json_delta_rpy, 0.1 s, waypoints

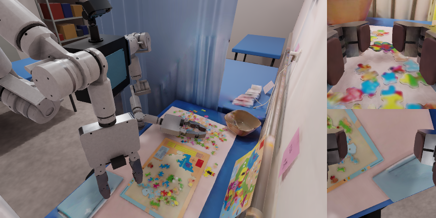R 368 -448 225, 2 -2 -100, -69 -73 0, 101. L 582 154 39, 99 12 -10, 11 -99 -3, 39. Camera 635 -750 812, -29 77 -56, 94 35 0

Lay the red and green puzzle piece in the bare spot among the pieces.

{"right": {"position": {"x": -2.4, "y": 0.0, "z": -0.8}}, "left": {"position": {"x": 2.2, "y": 9.5, "z": -8.2}, "rotation": {"roll": 0.4, "pitch": 0.1, "yaw": 0.2}, "grip": 0.39}}
